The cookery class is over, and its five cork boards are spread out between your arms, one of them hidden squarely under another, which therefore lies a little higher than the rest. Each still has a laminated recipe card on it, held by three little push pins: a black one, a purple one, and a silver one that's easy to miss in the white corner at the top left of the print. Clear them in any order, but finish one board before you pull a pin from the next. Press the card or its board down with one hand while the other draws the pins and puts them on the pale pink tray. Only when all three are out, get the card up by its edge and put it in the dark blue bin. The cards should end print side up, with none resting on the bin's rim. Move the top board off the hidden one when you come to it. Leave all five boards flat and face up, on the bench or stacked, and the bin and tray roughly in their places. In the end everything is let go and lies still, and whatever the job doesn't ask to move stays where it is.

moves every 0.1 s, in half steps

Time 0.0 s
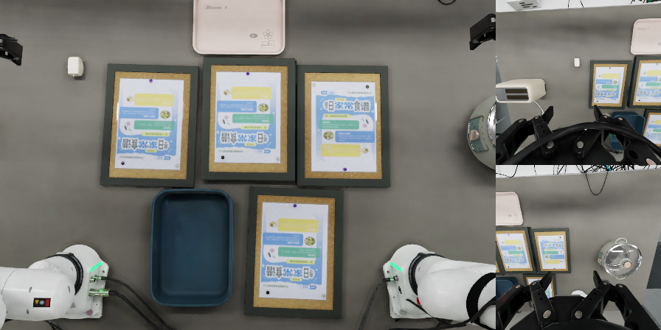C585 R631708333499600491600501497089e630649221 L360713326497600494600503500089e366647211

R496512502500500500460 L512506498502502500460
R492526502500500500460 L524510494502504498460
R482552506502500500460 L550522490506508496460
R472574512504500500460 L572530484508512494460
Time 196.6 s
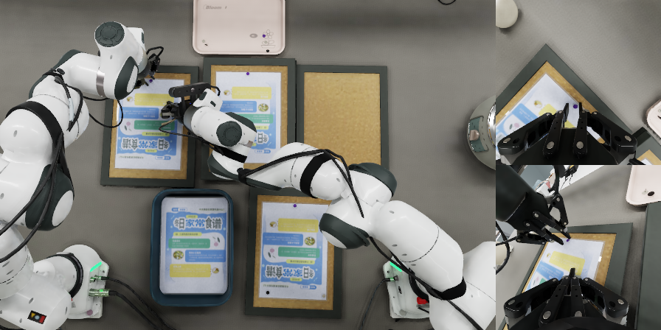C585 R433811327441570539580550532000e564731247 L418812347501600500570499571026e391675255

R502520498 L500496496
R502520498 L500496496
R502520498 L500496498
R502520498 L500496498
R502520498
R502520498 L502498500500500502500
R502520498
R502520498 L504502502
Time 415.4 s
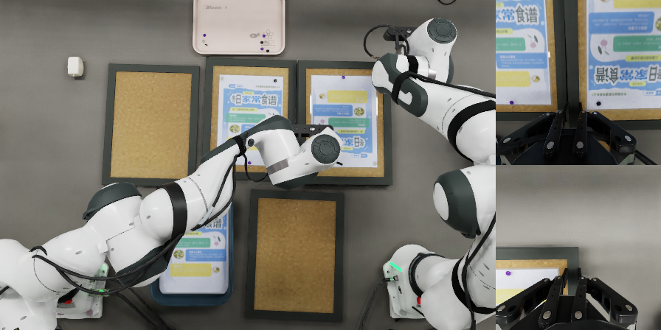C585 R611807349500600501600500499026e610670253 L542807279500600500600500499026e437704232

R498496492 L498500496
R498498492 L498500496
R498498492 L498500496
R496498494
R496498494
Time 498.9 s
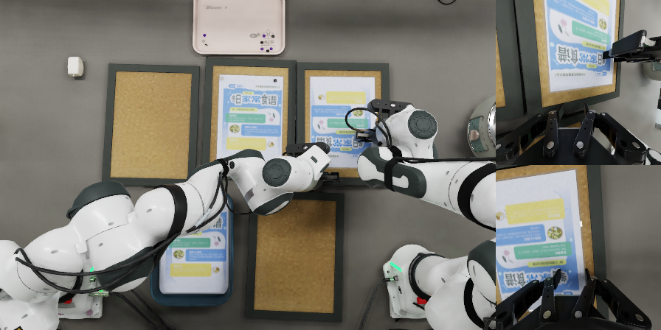C585 R595810298496600506599505491056e613653228 L560805267550586501586450500050e432694233

R478500512 L492532496
R478500512 L492532496
R478500512 L492532496
R478500512 L492532496
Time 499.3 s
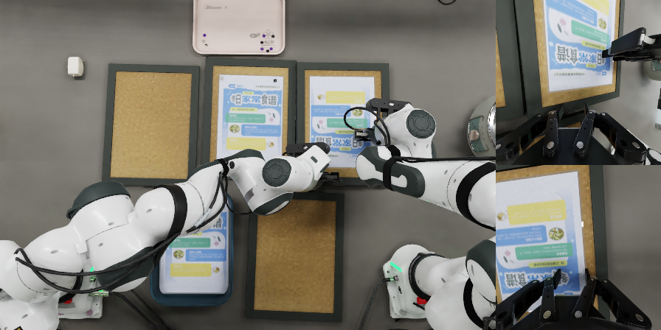C585 R594810299496600506600505491056e613653228 L560805267550586501586450500050e432694233

R478500512 L492532496
R478500512 L492532496
R478500510 L492532496
R478500510 L492532496
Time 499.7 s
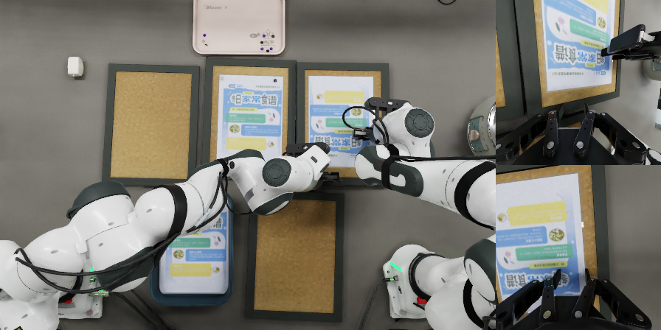C585 R593810300496600507600505492056e612653228 L560805267550586501586450500050e432694233

R478500510 L492532496
R478500510 L492532496
R478500510 L492532496
R478500510 L492532496
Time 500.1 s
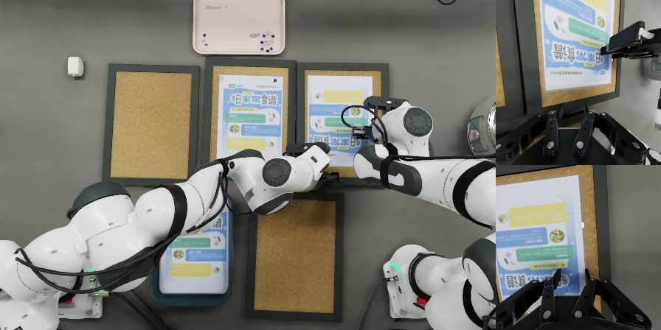C585 R592810301496600507600505492056e612654229 L560805267550586501586450500050e432694233

R478500508 L492532496
R478500508 L492532496
R478500506 L492532496
R480500506 L492532496
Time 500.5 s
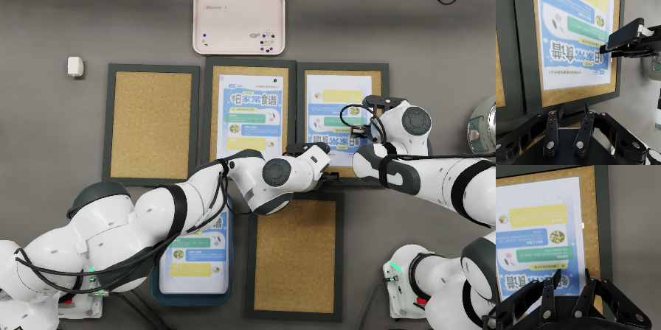C585 R592810302496600508600505492056e611654229 L560805267550586501586450500050e432694233

R480500504 L492532496
R482500504 L492532496
R482500502 L492532496
R484500502 L492532496
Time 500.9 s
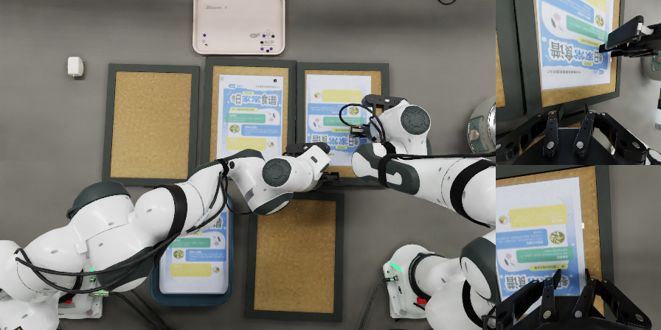C585 R591810302496600507599505491056e611654229 L560805267550586501586450500050e432694233

R486500502 L492532496
R490500500 L492532496
R492500498 L492532496
R492500498 L492532496
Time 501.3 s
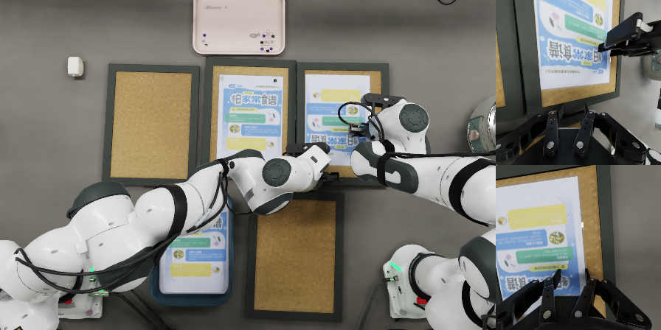C585 R590810303496600506599505490056e611654230 L560805267550586501586450500050e432694233

R492500498 L492532496
R492500498 L492532496
R492500498 L492532496
R492500498 L492532496
R492500498 L492532496
R492500498 L492532496
R492500498 L492532496
R490500498 L492532496
R488500498 L492532496
R488498498 L492532496
R486496498 L492532496
R486492496 L492532496
R484488496 L492532496
R484484496 L492532496
R482478496 L492532496
R480472496 L492532496
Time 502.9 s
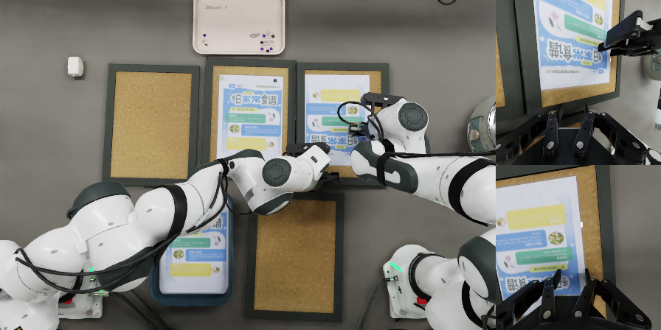C585 R590810303497600506599504489056e610654230 L560805267550586501586450500050e432694233

R478466496496498502500 L492532496
R476460496494496506500 L492532496
R474454496490496510500 L492532496
R472448496488496514500 L492532496
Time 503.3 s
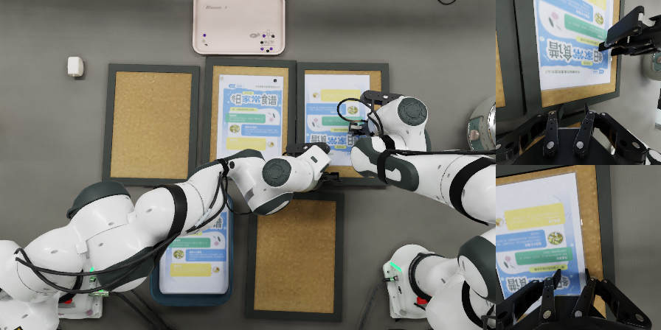C585 R590809303497600502599503489056e611654230 L560805267550586501586450500050e432694233

R470444496486494520500 L492532496
R468442496484494524500 L492532496
R468442496484494528500 L492532496
R466444494484494530500 L492532496
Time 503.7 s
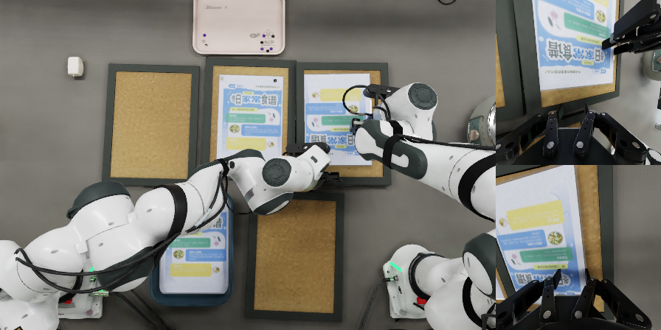C585 R590806303489599492599510489056e613654230 L561805267550586501586450500050e432694233

R466446494484494530500 L492532496
R466448492484492530500 L490532496
R466450492484490530500 L490532494
R464452492484486530500 L490532494
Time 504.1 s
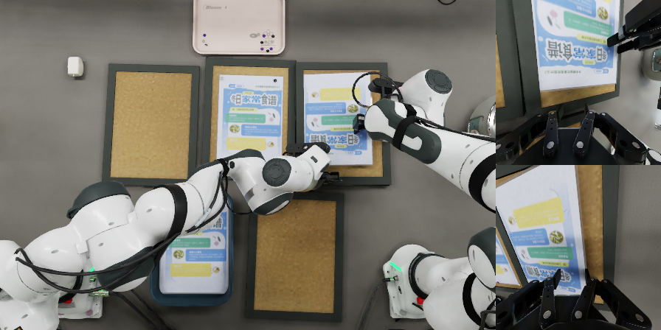C585 R589802303479596483598519490056e615654231 L561805267550586501586450500050e432694233

R464456490486484530500 L490532494
R462460490490480528500 L490532494
R462464490492476528500 L490532494
R462466490496474528500 L490532494
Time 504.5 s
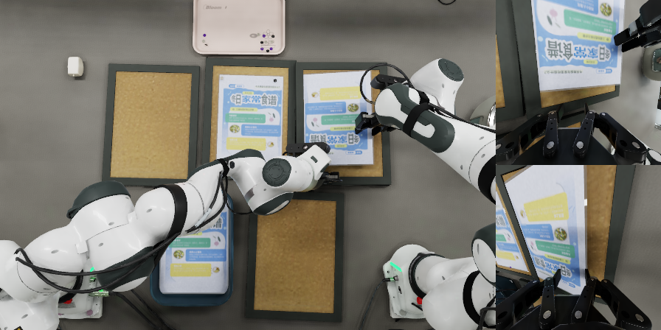C585 R588798302471593475596529497056e617654232 L561805267550586501586450500050e432694233

R464468488496474528500 L490532494
R464466488498476528500 L490532494
R464464488498476528500 L490532494
R464460490498480528500 L490532494
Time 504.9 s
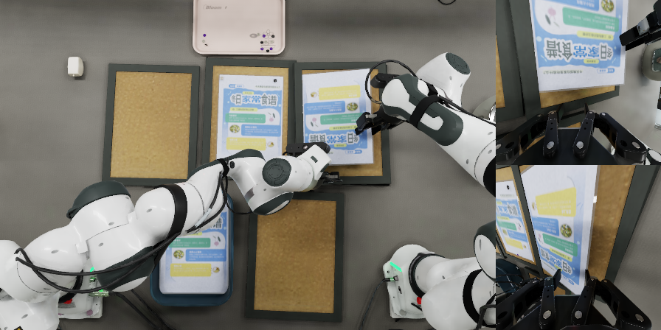C585 R587795301465589470592538507056e618654232 L561805267550586501586450500050e432695233

R464456490498484528500 L490532494
R472450498504492526500 L490532494
R486444504508498526500 L490532494
R490436506512506524500 L490532494
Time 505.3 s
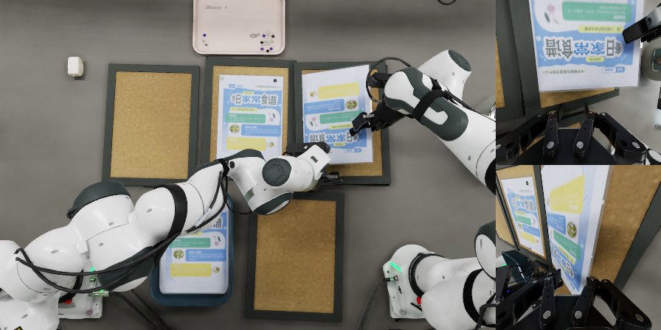C585 R581791301457585468587548510056e618654232 L561805267551586501586449500050e432695233

R488424504514512524500 L490532494
R480414500518518522500 L490532494
R476408492522522520500 L490532494
R474414488526526516500 L490532494
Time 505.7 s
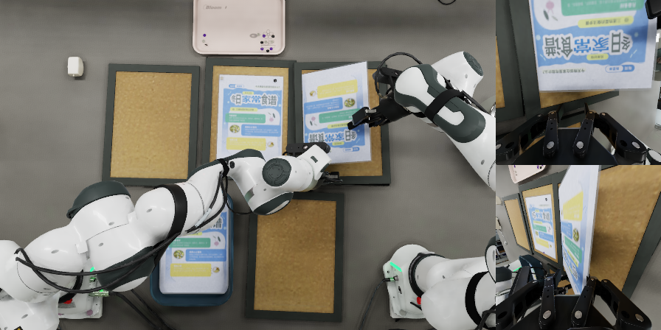C585 R577783304448582477584555505056e621651227 L561805267551586501586449500050e432695233

R474420486528528510500 L490532494
R474432482526528506500 L490532494
R472440482522526504500 L490532494
R478452482518520502500 L490532494
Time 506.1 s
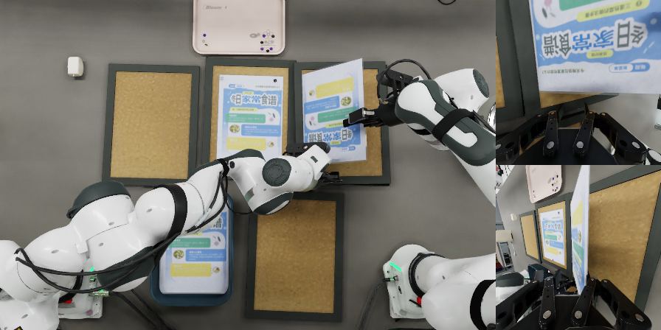C585 R571776304444582492582557501056e625648217 L561805267551586501586449500050e432695233

R486462486514516502500 L490532494
R496472488510512502500 L490532494
R504478492508508502500 L490532494
R508480492508506502500 L490532494
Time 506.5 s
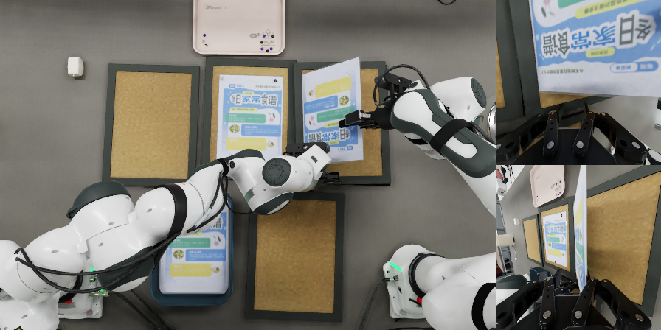C585 R569774303443582496582557499056e626647213 L561805267551586501586449500050e432695233

R510480494506506502500 L490532494
R508478494506504502500 L490532494
R508478494506504502500 L490532494
R508478492506504502500 L490532494
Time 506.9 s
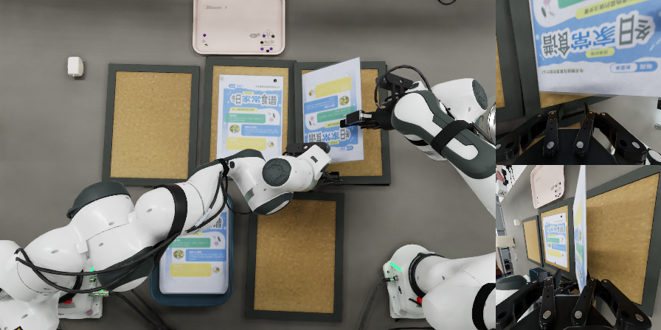C585 R569774303443582498582557499056e627647212 L561805267551586501586449500050e432695233

R506480494506502502500 L490532494
R502486494 L490532494
R500492498 L490532494
L490532494
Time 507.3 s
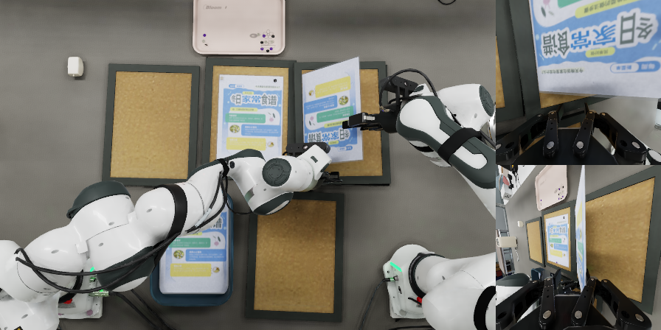C585 R570771301442582500582558499056e629646208 L561805267551586501586449500050e432695233

R500506504 L490532494
R500508504 L490532494
R500508504 L490532494
R500508504 L490532494
R500508506 L490532494
R500508506 L490532494
R500508506 L490532494
R500506506 L490532494
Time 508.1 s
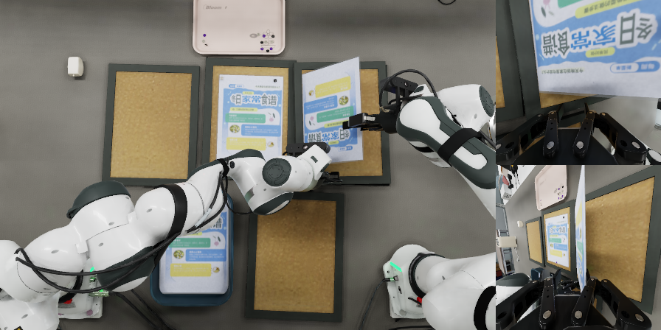C585 R570771301443582500582557499056e629646208 L561805267551586501586449500050e432695233

R498504506 L490532494
R498500506 L490532494
R498498506 L490532494
R498498504 L490532494
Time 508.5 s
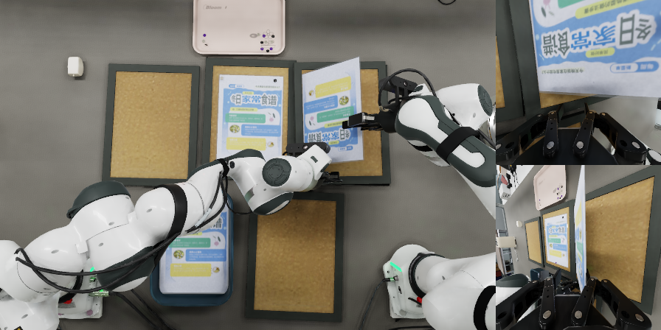C585 R570772302443582500582557499056e629646209 L561805267551586501586449500050e432695233

L490532494
L490532494
L490532494
L490532494
R500498500500500502460 L490532494
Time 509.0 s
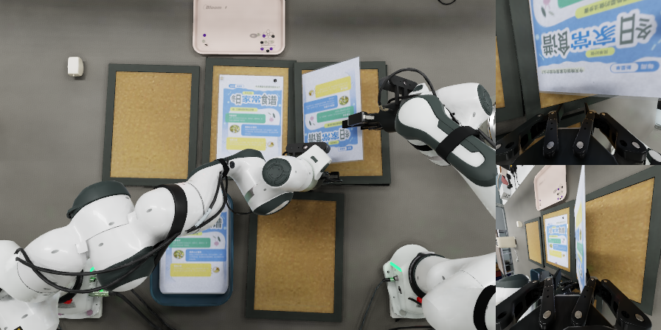C585 R570772302443582500582557499055e629646209 L561805267551586501586449500050e432695233

R500500498500500502460 L490532494
R500500498500500500460 L490532494
R500500498500500500463 L490532494
R500500498500500500480 L490532494
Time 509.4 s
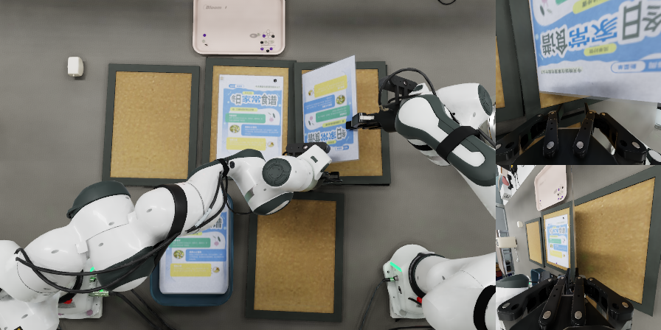C585 R570771302443582500582557499008e629646209 L561805267551586501586449500050e432695233

R500500498500500500486 L490532494
L490532494
L490532494
L490532494
L490532494
L490532494
L490532494
L490532494
L490520494
L490508494
L490482494
L488458494
L466446496500504504500
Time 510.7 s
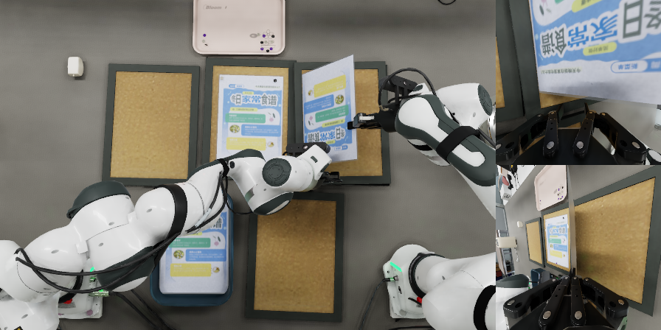C585 R570771302443582500582557499002e629646209 L561805267551586501586449500050e432694233

L442432498500504506500
L410438500500506512476
L380448499500506516476
L360460501500506518476
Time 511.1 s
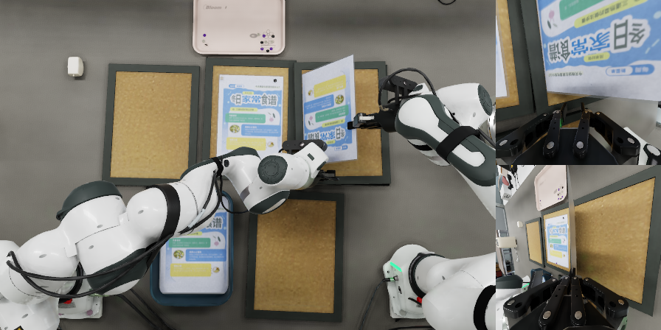C585 R570771302443582500582557499002e629646209 L557801268549587501587451498035e430690232

L380466495500506514491
L382470501500506514500
L382472509500506514500
L378472515500508516500
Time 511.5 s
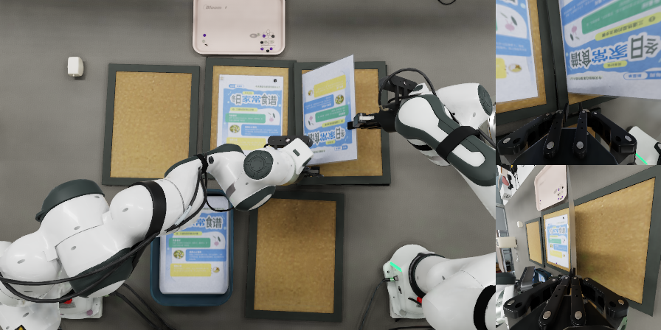C585 R570771302443582500582557499002e629646209 L543801272544590501590456495026e424682233

L396472511498506514500
R500492498 L398470521498506514500
R500482498 L400470529498506514500
R500474498 L396470539500508516500
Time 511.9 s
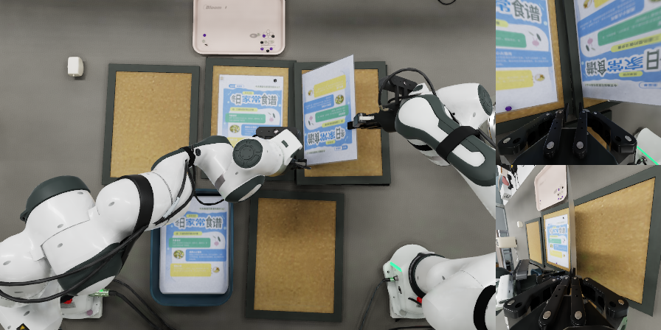C585 R570771302443582500582557499002e629646209 L534801277539592501592461493026e420678234

R500472498 L412470528500506512500
R500450498 L414470534500506512500
R502428498 L414472538498506514500
R502408496 L408474548498508516500
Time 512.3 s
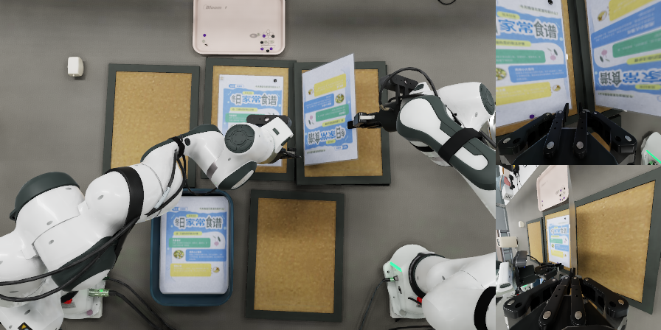C585 R569768302443582501582557500002e630646207 L524801286534594500594466491026e417676236

R502418496 L422472536500506512500
R496416488 L428470544500506512500
R490418480 L430470550500508512500
R484416472 L428470560500508514500
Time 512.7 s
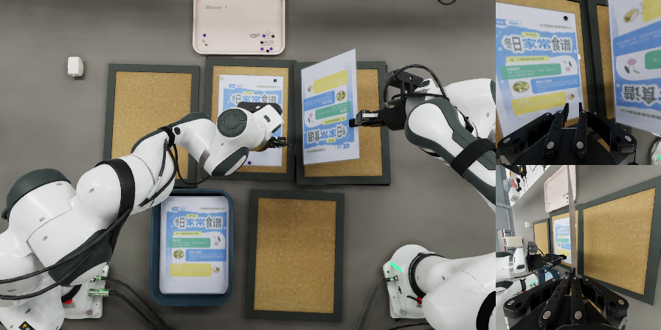C585 R567758301441581501581559500002e634646200 L515801294529596500595471489026e414676238

R486432476 L440470548500508512500
R474440464 L440470554500508512500
R464450452 L440474556500508512500
R452456438 L436476566502508514500
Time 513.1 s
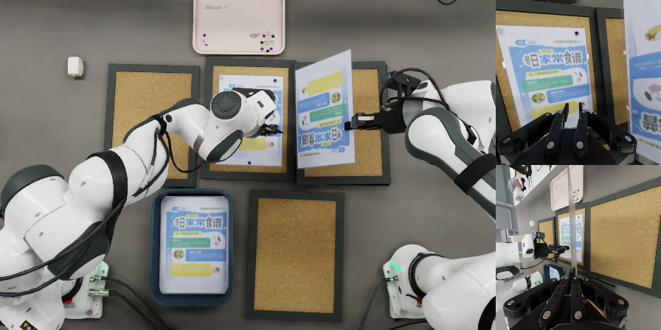C585 R561750296441581500581559500002e636646194 L508800303525597499596475487026e412676241

R464466444 L446478554502508512500
R466468446 L444482560502508512500
R470470450500504494499 L444486564500508514500
R464470448500504494499 L438488574500508514500
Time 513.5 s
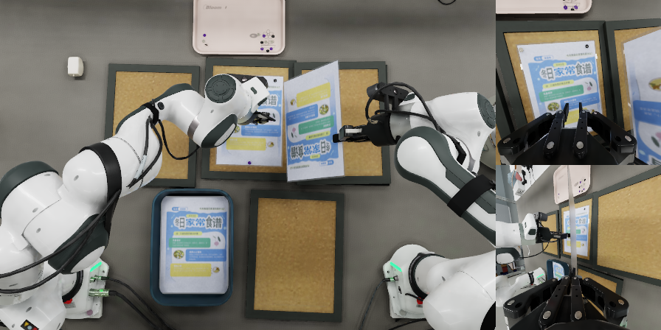C585 R553746288441581498581559500002e638646189 L501799312520598500597480485026e411676243

R474474460502504494499 L450490560500508512500
R484478470502504496499 L450490564500508512500
R494482480502504496499 L448490568500508514500
R496484486502506496499 L442488576500508514500
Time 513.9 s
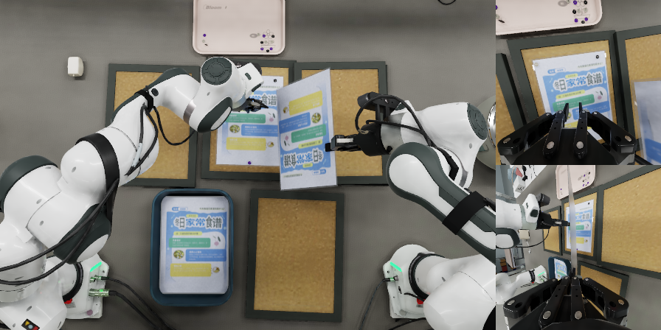C585 R548745283441581498581559500002e639647186 L495800322516599499597484482026e411679246

R500484492502506496499 L452486562500506512500
R502486496502506496499 L450488566502506512500
R506486498502504496499 L446490570502508514500
R508488500502504496499 L440490578500508516500
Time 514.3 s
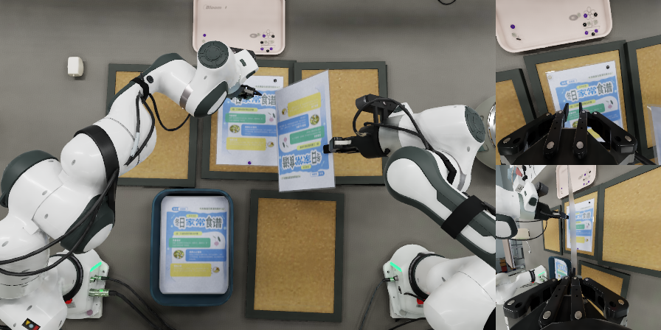C585 R547744282441581498581559500002e640647186 L489800331511599500597489480026e410683250

R510488502502504496499 L450488562500506512500
R510488502502504496499 L448490568500506512500
R508488500502504496499 L448494566500506512500
R506490500 L446494566500506514500
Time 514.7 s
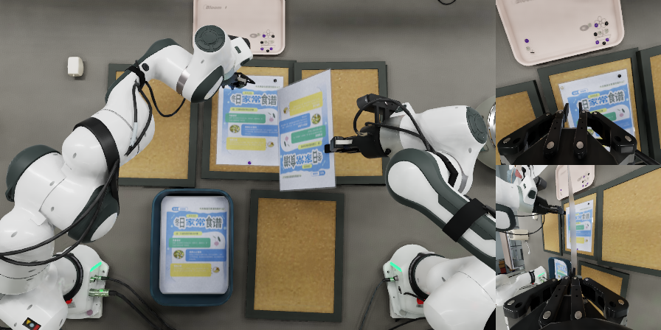C585 R548743282442582499582558499002e640647185 L483801340506600500597494478026e410688253

R506496500 L452492560500506512500
R504500500 L462502548500506510500
R504504502 L470508536500504508500
R502504504 L474512526500504508500
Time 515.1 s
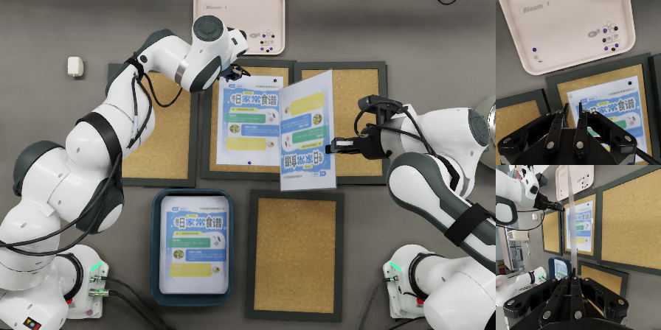C585 R548742281442582500582558499002e641648183 L479803346504600500597496476026e411692256

R502504504 L476510522500502508500
R500502504 L476504518500502508500
L476500516500502506500
L478498512500502506500
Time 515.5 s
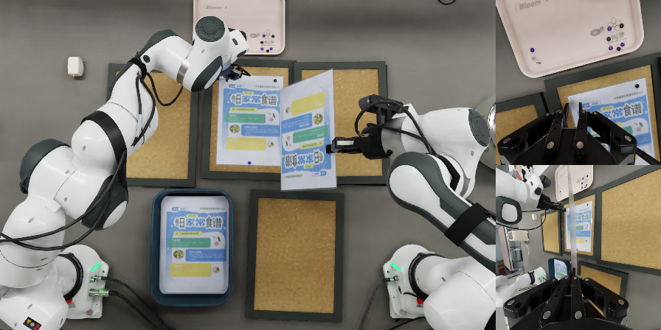C585 R549743281443582500582557499002e641648183 L479808348502600500597498475026e412696258

L478496510
L478498510
L480492510
L480488510
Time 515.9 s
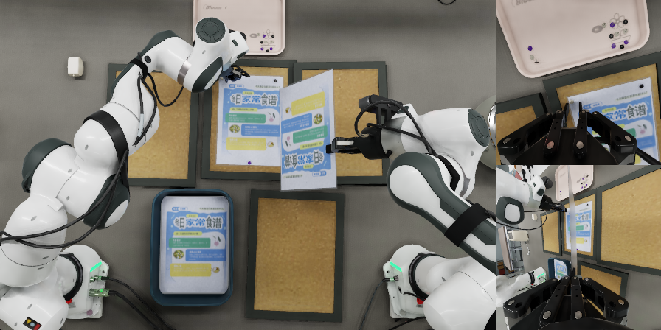C585 R548743281443582500582557499002e641648183 L478810348502600499597498475026e412698258

L480484512
L480482512
L480480510
L480482510
